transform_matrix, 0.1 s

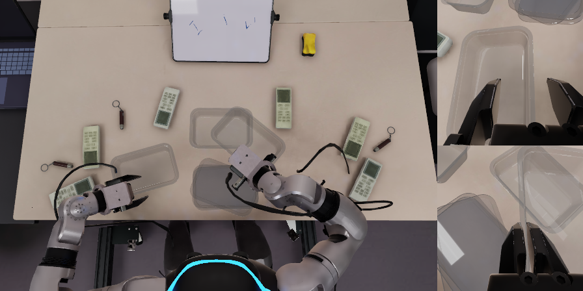R 275 -50 92, 52 47 -71, 74 -67 11, 3. L 212 199 66, 31 -64 -70, -95 -26 -17, 50. Camera 153 -13 846, 21 1 -98, -2 -100 -2
right matrix: 0.427 0.737 0.524 0.275 0.581 -0.667 0.466 -0.050 0.694 0.105 -0.713 0.092; gripper: 0.003
left matrix: 0.075 -0.949 0.307 0.212 -0.717 -0.265 -0.644 0.199 0.693 -0.172 -0.701 0.066; gripper: 0.050

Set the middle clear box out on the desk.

right matrix: 0.383 0.753 0.534 0.265 0.581 -0.646 0.495 -0.070 0.718 0.121 -0.685 0.098; gripper: 0.000
left matrix: 0.078 -0.949 0.306 0.212 -0.715 -0.267 -0.646 0.199 0.694 -0.169 -0.699 0.066
